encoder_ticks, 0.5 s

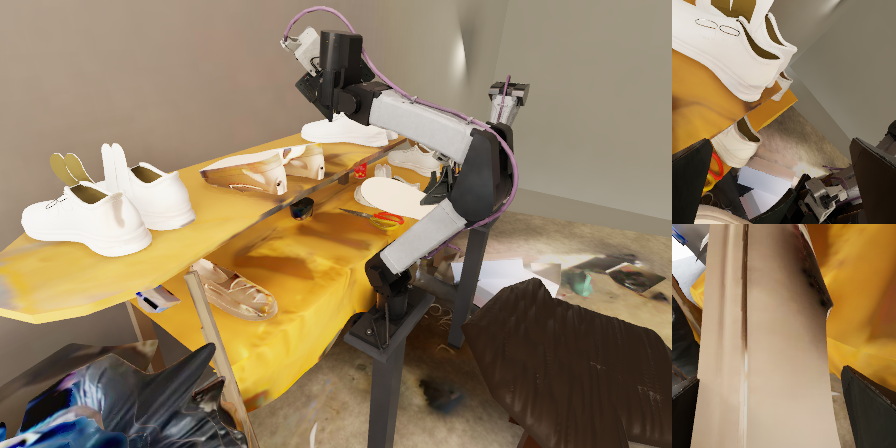R joints 95 72 6 60 54 34, 102 -22 182, 76 65 -6, 55 -69 -47, 77. L joints -4 53 64 -6 51 -46, 240 147 491, 57 -82 6, -63 -39 67, 87. Camera -270 870 615, 53 -71 -47, -80 -60 0
3128,2870,2115,2730,2661,2431,77,2005,2647,2778,1983,2631,1521,87

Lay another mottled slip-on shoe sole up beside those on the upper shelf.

3141,2535,2137,2752,2634,2336,37,2009,2632,2555,2482,2826,1137,87
